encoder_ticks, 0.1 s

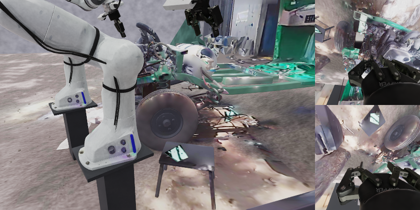R joints -4 -63 -9 -160 -3 126 -7, 348 -362 745, 48 1 -87, 3 100 3, 88. L joints 0 -49 20 -150 7 125 23, 379 425 733, 39 -7 -92, 17 98 0, 30. Camera -251 -892 761, 54 77 -35, 82 -57 0
2007,1332,1948,230,2015,3479,1963,88,2044,1494,2280,342,2123,3466,2305,30

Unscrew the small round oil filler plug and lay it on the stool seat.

2007,1332,1948,230,2015,3479,1963,88,1994,1634,2348,482,2140,3411,2430,30
